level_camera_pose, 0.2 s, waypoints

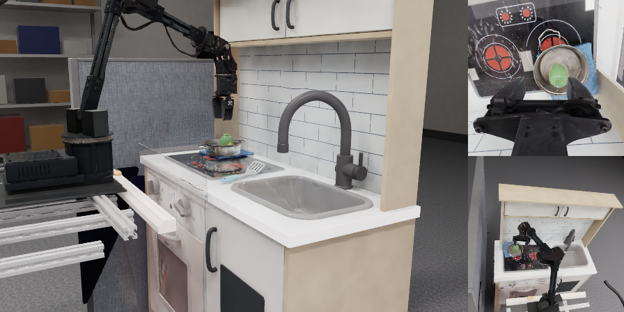R -29 125 1144, 2 100 -2, -36 2 93, 52. Camera 241, 0 20 98, 100 0 0
R493531536502600498464502593052

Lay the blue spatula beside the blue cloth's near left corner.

R493532533501600499460502592035
